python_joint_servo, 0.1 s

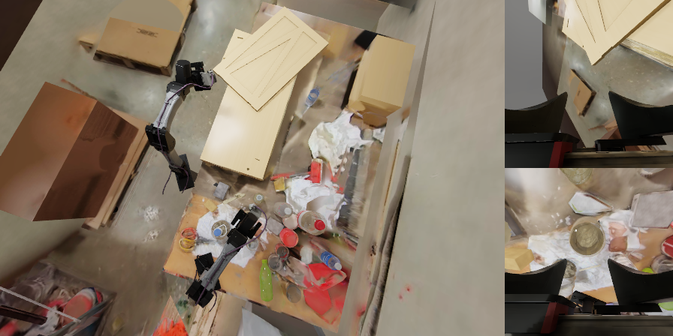R joints 36 98 77 -50 -1 0, 282 -104 100, 25 20 -95, 60 -80 -1, 87. L joints 56 106 101 -29 13 68, 305 754 256, 63 55 -55, -3 -69 -72, 87. Camera 362 9 1239, 5 16 -99, 95 -31 0
right.servo_j([0.626, 1.714, 1.340, -0.881, -0.012, -0.007])
right.gripper.move(0.087)
left.servo_j([0.974, 1.848, 1.758, -0.507, 0.224, 1.190])
left.gripper.move(0.087)

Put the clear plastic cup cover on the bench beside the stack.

right.servo_j([0.641, 1.726, 1.306, -0.842, 0.003, 0.007])
